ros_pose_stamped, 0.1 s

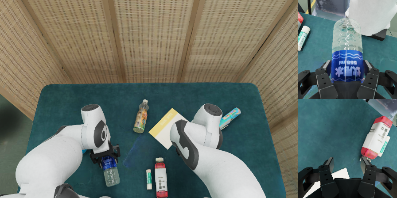R 285 -126 152, -24 18 -95, -51 81 28, 54. L 214 238 126, -50 -14 -86, -33 94 3, 61. Camera 38 29 1158, 46 3 -89, 5 -100 -1
right_pose: {position: {x: 0.2851, y: -0.1255, z: 0.1516}, orientation: {x: 0.283, y: -0.947, z: -0.122, w: 0.091}}
right_gripper: {position: 0.0539}
left_pose: {position: {x: 0.2142, y: 0.2375, z: 0.1261}, orientation: {x: 0.166, y: -0.949, z: 0.029, w: 0.267}}
left_gripper: {position: 0.0610}

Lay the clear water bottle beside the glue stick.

right_pose: {position: {x: 0.2852, y: -0.1258, z: 0.1517}, orientation: {x: 0.283, y: -0.947, z: -0.122, w: 0.091}}
left_pose: {position: {x: 0.1967, y: 0.1954, z: 0.1250}, orientation: {x: 0.139, y: -0.955, z: 0.031, w: 0.261}}
left_gripper: {position: 0.0210}
